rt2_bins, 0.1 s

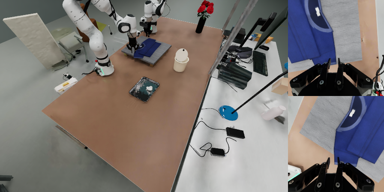R 151 -220 126, -2 0 -100, 86 51 -2, 32. L 111 179 123, -1 1 -100, -97 24 1, 31. Camera 850 -1146 862, -31 50 -81, 86 51 -2

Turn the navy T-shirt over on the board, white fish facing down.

0 128 128 126 128 128 128 165 128 128 126 128 128 128 166
